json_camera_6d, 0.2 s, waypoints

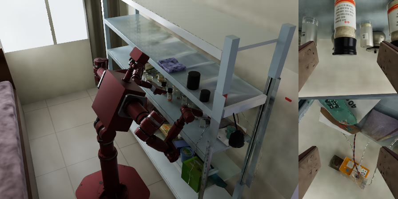R 454 130 1794, 82 24 52, -54 1 84, 58. L 112 -73 2100, 73 20 65, -50 -50 71, 59. Base. Camera 1245, 0 -83 -56
{"right": {"position": [0.454, 0.130, 1.794], "rotation": [-0.194, 0.971, -0.141, -0.541, 0.014, 0.841], "gripper": 0.058}, "left": {"position": [0.112, -0.073, 2.100], "rotation": [-0.466, 0.845, 0.262, -0.501, -0.496, 0.709], "gripper": 0.059}, "base": [0.000, 0.000, 0.000]}

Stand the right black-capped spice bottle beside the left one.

{"done": true}
